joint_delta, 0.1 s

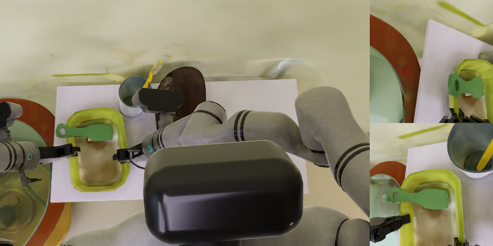R joints 59 128 -156 -44 -105 -27 232, 249 139 55, 5 52 -85, 6 -85 -52, 5. L joints -4 -113 74 66 130 76 -160, 272 259 60, 20 -43 -88, 7 -89 45, 6. Camera 5 27 1127, 28 -2 -96, -9 -100 0

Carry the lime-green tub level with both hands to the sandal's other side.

R519438486353385461675495 L539507499617497569447494
